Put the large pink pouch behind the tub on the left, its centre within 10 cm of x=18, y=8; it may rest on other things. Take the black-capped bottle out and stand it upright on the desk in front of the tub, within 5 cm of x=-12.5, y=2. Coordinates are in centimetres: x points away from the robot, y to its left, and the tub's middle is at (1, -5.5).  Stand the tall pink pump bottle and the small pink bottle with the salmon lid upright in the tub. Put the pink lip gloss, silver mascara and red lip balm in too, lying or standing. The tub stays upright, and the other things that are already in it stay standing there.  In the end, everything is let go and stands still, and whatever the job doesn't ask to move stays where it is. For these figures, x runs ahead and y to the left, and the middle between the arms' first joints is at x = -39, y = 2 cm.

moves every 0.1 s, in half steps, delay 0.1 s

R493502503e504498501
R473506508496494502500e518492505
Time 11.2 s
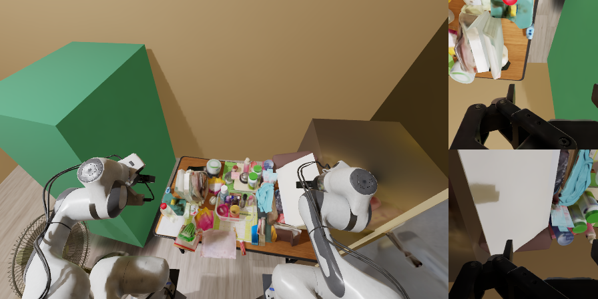C548 R594683362504587549400501505088e570640214 L410687369501588548400500502087e420640219

R441514515492490504500e538482515
R402524521488482506500e564470528
R362534522481478509500e585458543
R328542518476472510500e598448562
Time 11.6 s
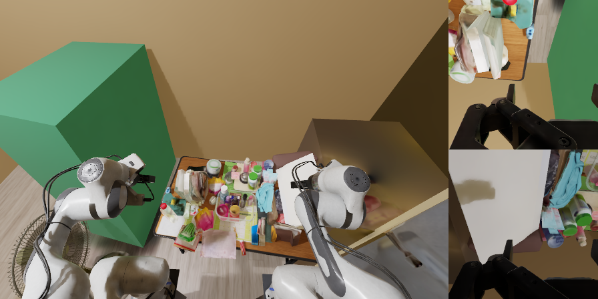C548 R586685364500588547400500499088e575638215 L410687369501588548400500502087e420640219

R305546507470468508500e603440583
R284548490467466506500e598434604
R274548470464464502500e588430621
R268550447462464498500e572430634
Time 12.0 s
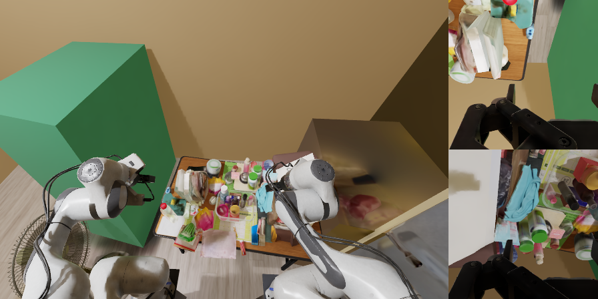C548 R553694363488594533402495479088e591631226 L410687369501588548400500502087e420640219

R273552423463464493500e552432642
R283552401465464487500e531436644
R299550383467466484500e510442639
R320548370471468482500e491450631
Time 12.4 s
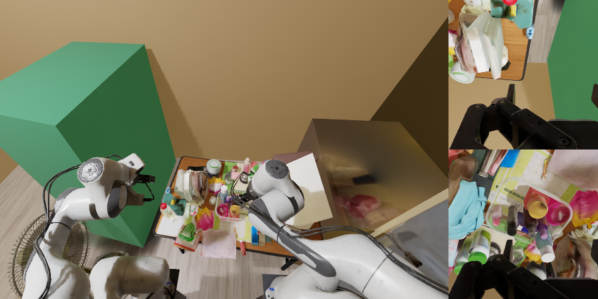C548 R524703351487598518408495462088e600624241 L410687369501588548400500502087e420640219

R345544369474472482500e477456616
R372538373479476481500e467464599
R400530385483480483500e462470581
R426522407486484485500e465478561
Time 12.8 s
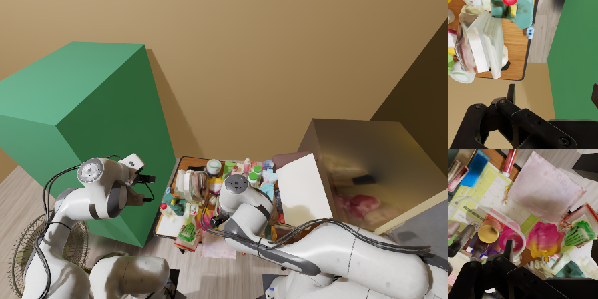C548 R499711328494600505416498446088e600618258 L410687369501588548400500502087e420640219

R452510437491490489500e471484541
R473500466493496493500e478490524
R486494485495502494500
R493490493495504497500
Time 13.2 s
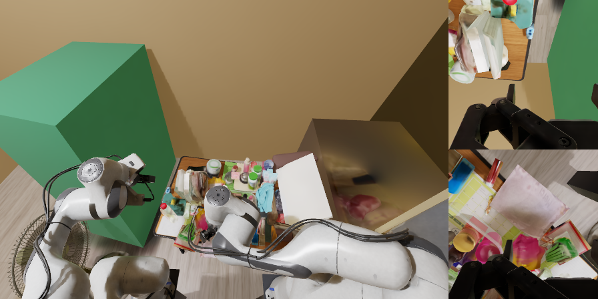C548 R494714321498600502419500441088e597616263 L410687369501588548400500502087e420640219

R495490494495504497500
R495490494495504497500
R495490494495504497500
R493492495
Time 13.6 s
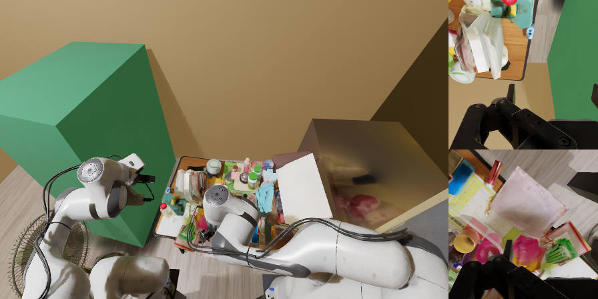C548 R494714321498600502419500442088e597616263 L410687369501588548400500502087e420640219

R493496495
R495500497
hold
hold
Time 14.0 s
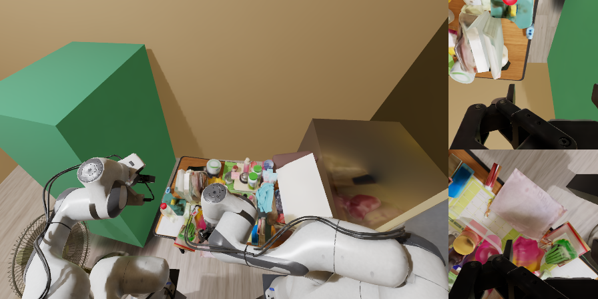C548 R493713320500600500418500443088e595616264 L410687369501588548400500502087e420640219

hold
hold
hold
R503514492512490496473
R506528485526480491473
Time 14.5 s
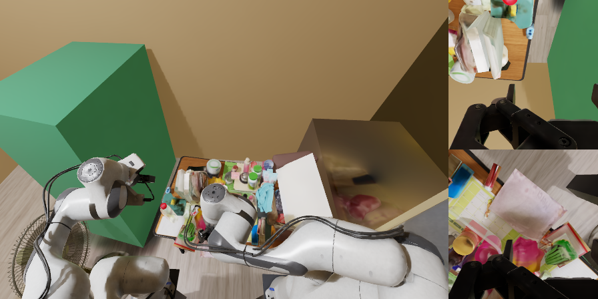C548 R493713320500600500418500443087e595616264 L410687369501588548400500502087e420640219

R508544481536472487475
R511554481544470487484
R512558484545468488493
R514558488547466489500
